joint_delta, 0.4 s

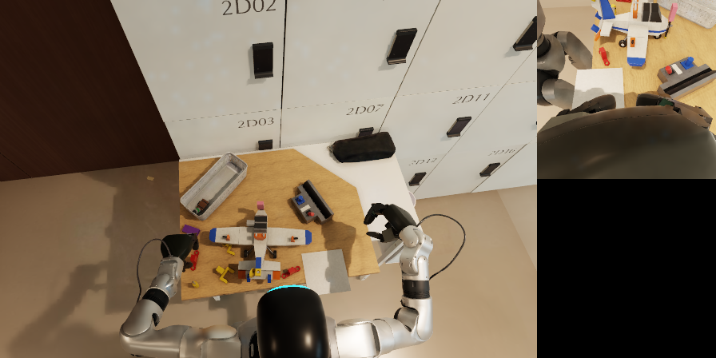R joints -6 -59 -16 -5 -2 22 46, 285 -256 195, 0 77 -64, 100 -1 0, 21, tips -29 69 129, -28 97 125, -56 43 54. L joints -26 80 -61 -1 -3 10 14, 279 253 63, -2 -18 -98, 98 -22 2, 38, tips 8 61 131, 5 104 133, 43 42 58. Camera -32 39 1115, 47 -3 -88, -7 -100 0

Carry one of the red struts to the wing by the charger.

R500500500500500500500506t500501500i500499500 L509475492525512498512506t500501500i500499500
